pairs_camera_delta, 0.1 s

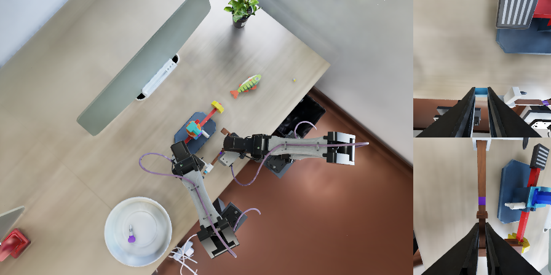R 94 36 1095, -41 2 91, -72 -62 -31, 10. L -59 136 1069, 3 15 99, 64 -76 10, 18. Camera 1176, 0 -10 -100

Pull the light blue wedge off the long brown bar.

R: grip=-10 | L: position x=-27 y=+25 z=+10 rotation rx=-2.4 ry=+2.9 rz=+1.0 grip=-18
